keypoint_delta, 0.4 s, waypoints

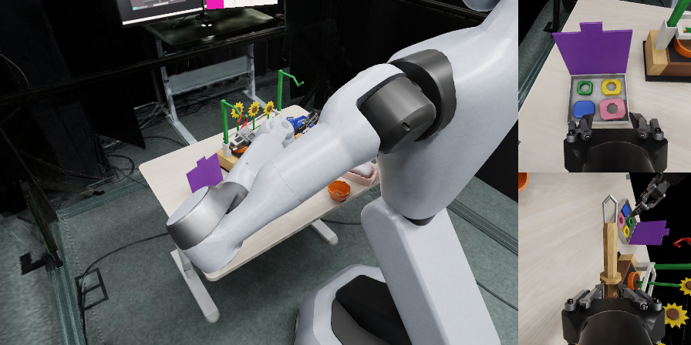R 128 698 957, -79 59 -14, -60 -80 -2, 22. L -75 745 742, -37 89 28, 62 0 78, 64. Camera 825, -1 67 74, 100 1 0

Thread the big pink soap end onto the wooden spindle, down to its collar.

R498501476492487503516524516 L500501498503499506496499499
